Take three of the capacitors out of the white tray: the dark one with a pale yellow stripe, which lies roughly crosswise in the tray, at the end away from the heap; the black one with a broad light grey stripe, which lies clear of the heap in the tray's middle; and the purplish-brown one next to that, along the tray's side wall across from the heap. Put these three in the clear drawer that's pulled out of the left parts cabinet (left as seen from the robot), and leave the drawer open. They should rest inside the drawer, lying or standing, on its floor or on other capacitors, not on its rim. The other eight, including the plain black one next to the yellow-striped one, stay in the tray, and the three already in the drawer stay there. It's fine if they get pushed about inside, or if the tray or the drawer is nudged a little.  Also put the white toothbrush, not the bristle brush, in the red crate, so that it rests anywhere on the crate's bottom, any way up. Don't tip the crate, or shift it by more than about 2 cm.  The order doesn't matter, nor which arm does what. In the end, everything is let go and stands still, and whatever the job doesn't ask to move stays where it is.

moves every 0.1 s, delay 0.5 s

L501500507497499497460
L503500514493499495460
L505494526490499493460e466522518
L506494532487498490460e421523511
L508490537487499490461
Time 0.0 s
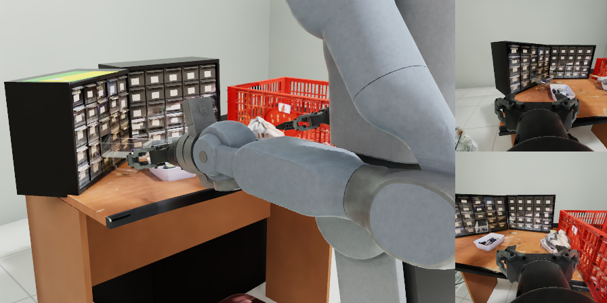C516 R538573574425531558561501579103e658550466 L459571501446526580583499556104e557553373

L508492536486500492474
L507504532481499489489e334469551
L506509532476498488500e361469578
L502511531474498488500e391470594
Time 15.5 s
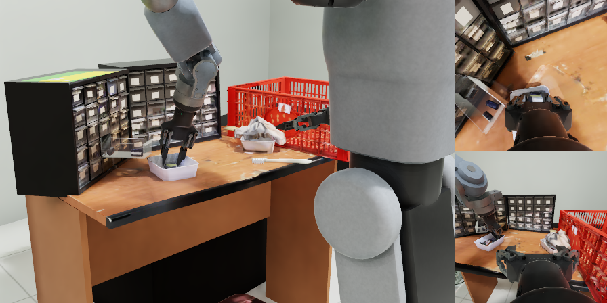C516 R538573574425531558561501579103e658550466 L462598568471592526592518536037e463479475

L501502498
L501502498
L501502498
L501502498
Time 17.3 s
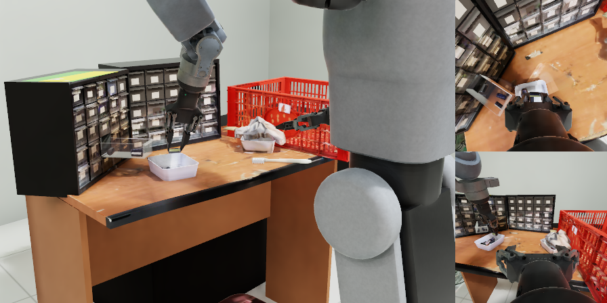C516 R538573574425531558561501579103e658550466 L465584563473594522593520529030e463468472

L469496492495510503490
L462495491495509504490
L461498494496510505490
L467504495495510504490
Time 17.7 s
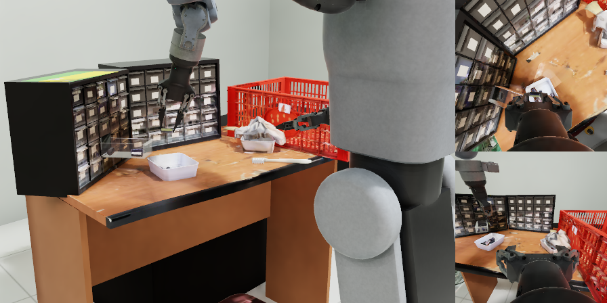C516 R538573574425531558561501579103e658550466 L460572561472594518596527508030e472448475

L478504497497506502490
L486507502
L490511505
L491514503
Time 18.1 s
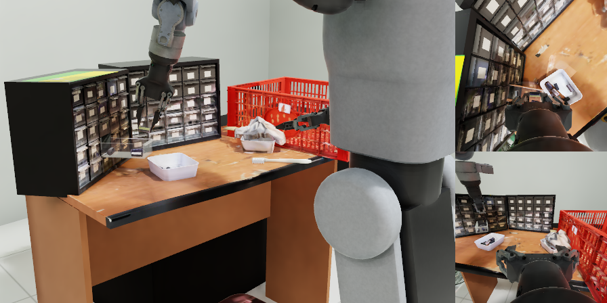C516 R538573574425531558561501579103e658550466 L447571557470594514595532492030e478443477

L492508504
L494505505
L495504505
L496505505
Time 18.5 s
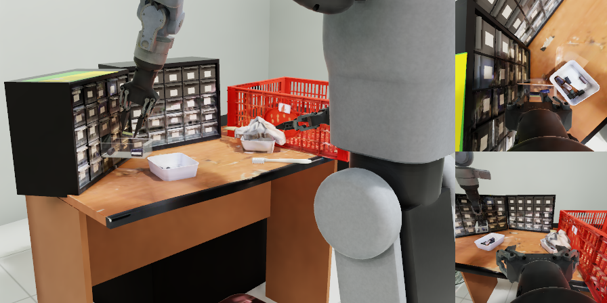C516 R538573574425531558561501579103e658550466 L439575555468594512593534483030e477446477

L497504505
L497504505
L497503505
L498502505
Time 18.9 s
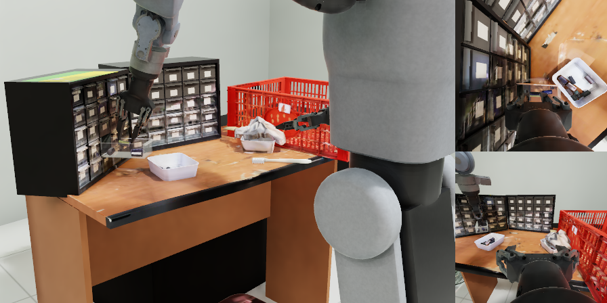C516 R538573574425531558561501579103e658550466 L436580555468594512593533484030e475450479

L499499505
L499498505
L499497504
L500497504
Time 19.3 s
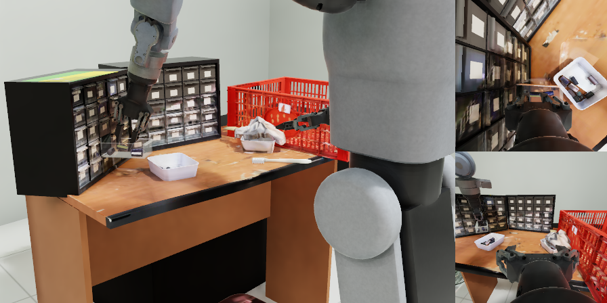C516 R538573574425531558561501579103e658550466 L435583555468594512593533484030e475453480

L500497504
L500497504
L500497504
L500497503
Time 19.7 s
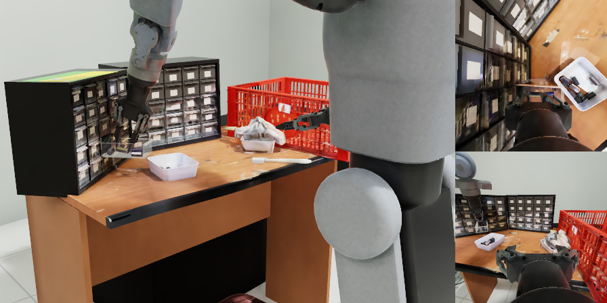C516 R538573574425531558561501579103e658550466 L435584556468594512593533484030e474454480

L500497503
L500498502
L501499502
L501499502
L501499502
L500499501
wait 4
L500499501500500500514
L500499501500500500507
L500499500500500500505
hold
hold
hold
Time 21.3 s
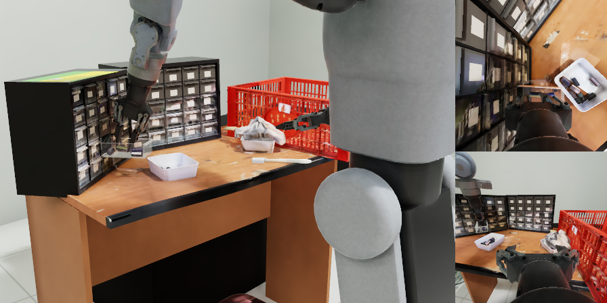C516 R538573574425531558561501579103e658550466 L435583556468594513593534483031e474453480

L504490498
L507478497
L515470497500502499500
L523469496499505498500
